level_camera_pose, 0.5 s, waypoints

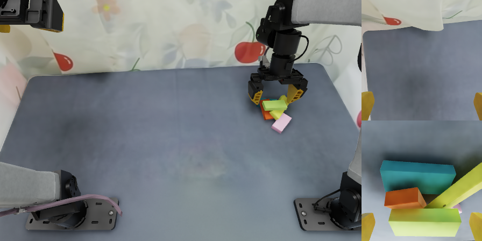R 270 496 407, 3 93 -35, 100 -3 2, 88. L -291 241 380, 2 88 48, 100 -1 -2, 94. Camera 542, 0 83 56, 100 0 0
R568624352503593465600497502088 L427560345502588548600499498094

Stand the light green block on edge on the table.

R568624351504593464600496502084
